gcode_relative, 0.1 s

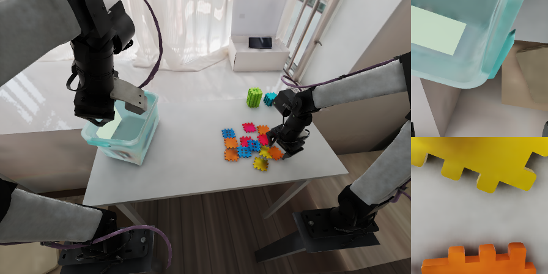R 263 -238 16, -1 1 -100, -91 -42 0, 67. L 246 304 257, 19 33 -92, -98 -3 -21, 61. Camera -92 103 560, 62 -10 -78, -10 -99 5

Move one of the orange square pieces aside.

T1 G91 G1 X-0.8 Y1.8 Z-0.1 A0.3 B0.0 C0.1 S67.8
T2 G91 G1 X0.0 Y0.0 Z0.0 A0.0 B0.0 C0.0 S62.4
